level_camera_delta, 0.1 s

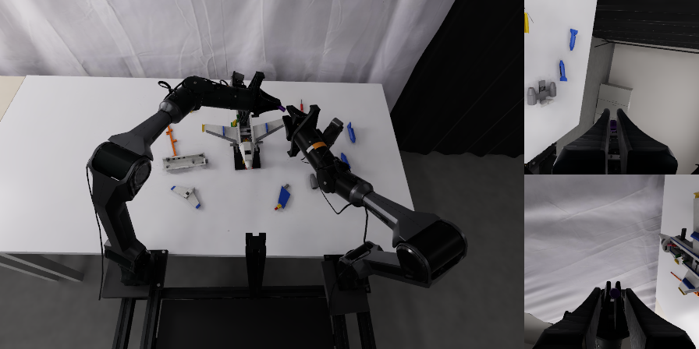R 89 612 532, -42 7 90, -26 95 -19, 26. L 48 610 569, 93 33 17, 30 -94 18, 7. Camera 918, 2 87 49, 100 -2 0

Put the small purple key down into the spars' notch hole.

R498502508501501500499 L500500500500500500493
